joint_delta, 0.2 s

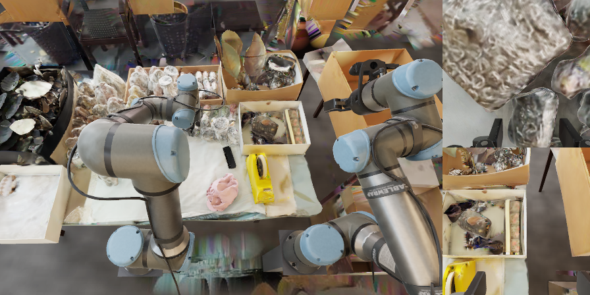R joints -72 -54 -112 -79 82 14, 371 -366 407, 46 -1 -89, 2 -100 2, 88. L joints -94 -110 -110 -51 89 -67, 530 129 39, 0 0 -100, 89 -45 0, 59. Camera -108 22 1032, 48 -2 -88, -1 -100 1

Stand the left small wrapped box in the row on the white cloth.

L500494497508500500499
